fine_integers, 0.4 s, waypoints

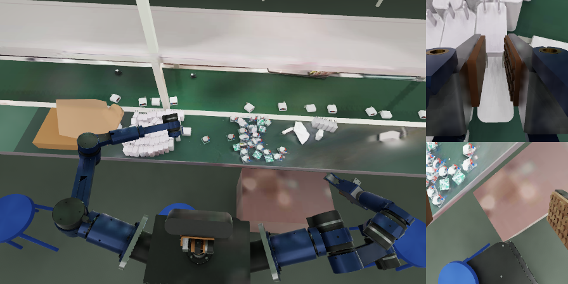R 237 -502 374, 56 1 -83, -52 -78 -36, 75. L 650 224 78, 61 16 -78, 26 -97 0, 13. Camera -125 -29 1229, 52 2 -85, 7 -100 2
23712,-50208,37374,-26657,9363,-8102,7527,64961,22358,7752,-28589,-3718,-10093,1275

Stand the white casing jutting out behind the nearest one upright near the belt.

23712,-50208,37373,-26657,9363,-8102,7527,65642,20612,13124,-28895,-2869,-10166,0
